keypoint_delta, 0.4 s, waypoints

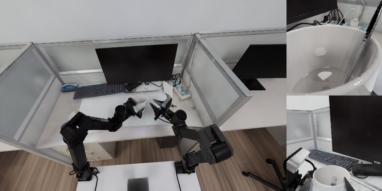R 50 602 435, -77 -21 61, 61 7 79, 35. L -40 711 490, 67 19 72, 74 -2 -68, 79. Camera 798, -1 77 63, 100 2 0

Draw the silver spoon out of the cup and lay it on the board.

R493500508504487499497487492 L503469502488481514514480490
